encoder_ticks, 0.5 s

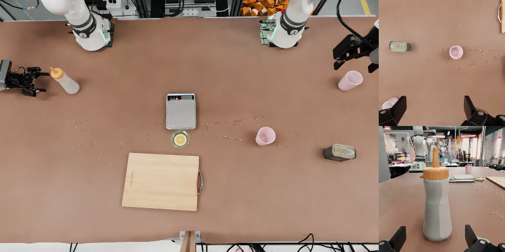R joints -89 51 31 -114 15 89 -152, 290 -699 76, -2 98 -17, 100 2 0, 85. L joints 3 -4 -13 -86 0 84 -2, 521 443 537, 3 0 -100, -14 -99 0, 84. Camera 853 25 1063, -32 -2 -95, 0 100 -2
1034,2630,2403,756,2214,3055,324,85,2080,2005,1903,1067,2047,3000,2022,84

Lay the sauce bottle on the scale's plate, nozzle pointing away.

1001,2607,2461,592,2223,3195,323,85,2080,2005,1903,1067,2047,3000,2022,84
